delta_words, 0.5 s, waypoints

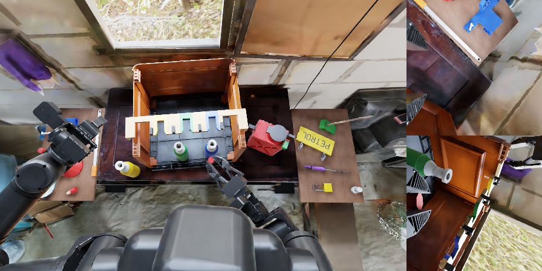R 27 810 138, -65 8 75, 67 -41 62, 22. L -388 748 249, -18 86 48, 75 -19 63, 60. Camera 1049, -1 96 28, 100 1 0

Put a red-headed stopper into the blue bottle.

R right 3 up 21 away 68 tipnear 2 cw 10 tipleft 28 close 22 L left 144 down 58 near 9 tipnear 3 ccw 10 tipleft 3 close 10
